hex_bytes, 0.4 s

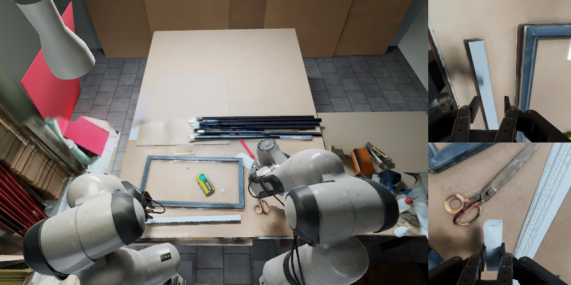R 263 1109 458, 25 96 -11, 43 -1 90, 23. L -319 1130 362, 29 96 -1, 10 -2 100, 43. Camera 1205, -2 83 55, 100 2 0

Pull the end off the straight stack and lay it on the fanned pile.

75DBB69C38DC7FDADBFF93B7BDF8AD92C899CA3410
